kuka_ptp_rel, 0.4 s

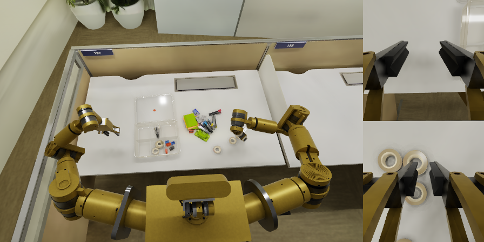R joints -30 61 22 -102 44 118 125, 415 -371 55, 27 -34 -90, -79 -62 0, 19. L joints 25 46 -44 -108 -70 117 -65, 432 443 152, 13 -1 -99, -1 -100 1, 51. Camera -86 43 1266, 46 -2 -89, -5 -100 -1

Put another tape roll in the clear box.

R: PTP_REL {A1 -0.77, A2 -2.17, A3 -0.40, A4 0.98, A5 -0.78, A6 -2.83, A7 -1.74}
R: GRIP(18.7)
L: GRIP(51.6)
